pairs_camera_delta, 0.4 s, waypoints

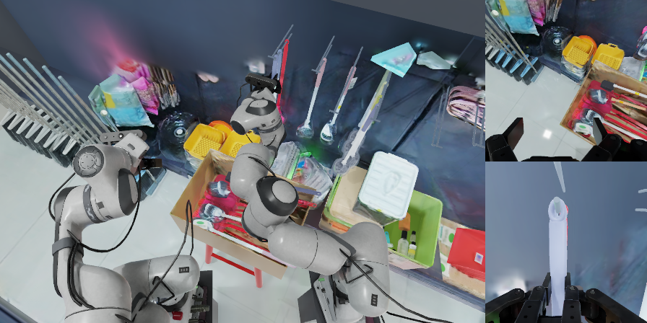R 134 -372 1283, 44 -71 55, 90 36 -25, 19. L -329 14 981, 1 4 100, 100 -10 -1, 88. Camera 1988, -2 -51 -86

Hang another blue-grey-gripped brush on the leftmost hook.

R: position x=+4 y=-6 z=+7 rotation rx=+0.7 ry=-0.6 rz=+0.3 grip=-19 | L: grip=+1
